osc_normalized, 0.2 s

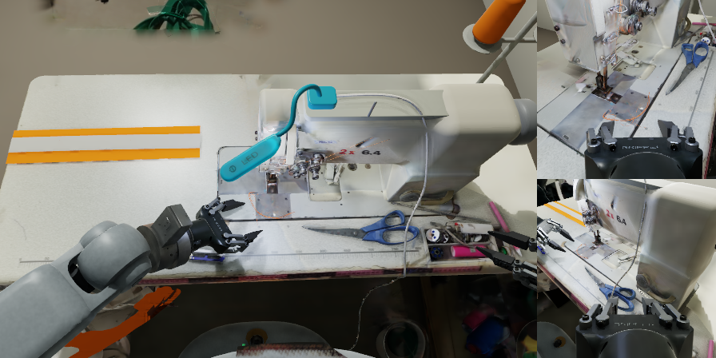R 241 -375 167, 58 53 -62, 67 -74 0, 36. L 343 16 30, 40 -69 -61, -86 -50 0, 68. Camera 99 26 756, 41 -6 -91, -5 -100 5

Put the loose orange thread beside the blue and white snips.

[0.000, 0.000, 0.000, 0.000, 0.000, 0.000, 0.29, 0.012, -0.014, -0.012, 0.000, 0.000, 0.000, -0.33]
